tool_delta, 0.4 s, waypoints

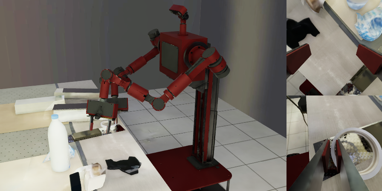R -168 824 1797, 6 74 -66, -99 -2 -11, 11. L -227 745 1525, -13 94 -32, -93 0 38, 92. Base. Head 0 45. Camera 875, 0 34 94, 100 0 0

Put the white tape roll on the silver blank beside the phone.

R492490520502496499489 L501500499500500500500 B500500500 E500499
